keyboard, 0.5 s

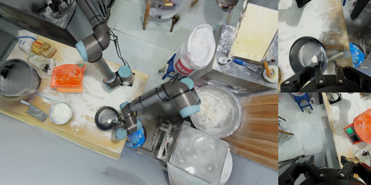R -576 940 810, 0 100 0, -57 0 -82, 88. L -190 1239 -83, -23 97 12, 84 26 -48, 43. Camera 1379, 0 99 17, 100 0 0

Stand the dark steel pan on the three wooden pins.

esc
